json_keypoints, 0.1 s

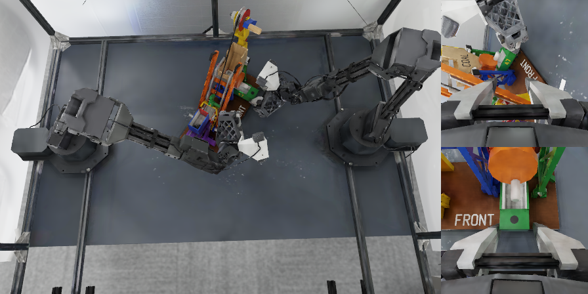R 158 -136 34, 37 60 -71, 85 -53 0, 51. L 32 -58 116, 79 -31 -52, -59 -17 -79, 48. Camera -319 -13 968, 30 1 -95, -2 -100 -1
{"right": {"points": [113.6, -207.7, 119.3, 127.7, -117.3, 33.9, 187.9, -155.0, 33.5]}, "left": {"points": [-62.7, -20.1, 178.7, 12.4, -63.5, 89.1, 52.3, -51.7, 142.3]}}

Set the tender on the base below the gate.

{"right": {"points": [106.6, -214.0, 120.5, 120.8, -122.7, 36.3, 180.7, -159.5, 35.8]}, "left": {"points": [-62.7, -20.2, 178.7, 12.5, -63.5, 89.3, 52.2, -51.8, 142.2]}}
